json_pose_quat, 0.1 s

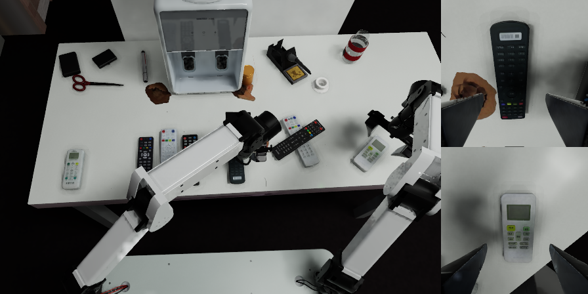R 369 -513 75, -1 1 -100, -74 -67 0, 79. L 344 -82 70, 23 4 -97, -1 100 4, 70. Camera -3 -4 893, 41 -4 -91, -3 -100 3
{"right": {"position": [0.369, -0.513, 0.075], "rotation": [0.002, -0.913, 0.407, 0.004], "gripper": 0.079}, "left": {"position": [0.344, -0.082, 0.070], "rotation": [0.117, -0.002, 0.993, 0.020], "gripper": 0.070}}

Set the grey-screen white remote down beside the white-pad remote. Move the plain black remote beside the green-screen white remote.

{"right": {"position": [0.368, -0.511, 0.072], "rotation": [0.004, -0.916, 0.402, 0.009], "gripper": 0.080}, "left": {"position": [0.349, -0.086, 0.074], "rotation": [0.133, -0.008, 0.991, 0.012], "gripper": 0.071}}
